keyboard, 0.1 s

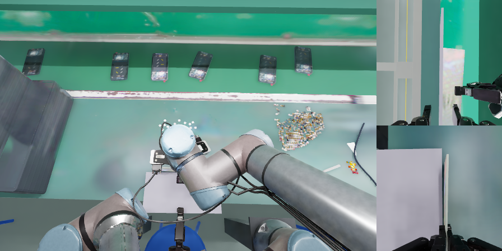R -25 708 134, 0 100 -2, 3 2 100, 3. L -29 762 -10, 2 -1 100, 0 -100 -1, 32. Camera 765, 0 92 40, 100 0 0

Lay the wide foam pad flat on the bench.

R> w1 x3 L> x32
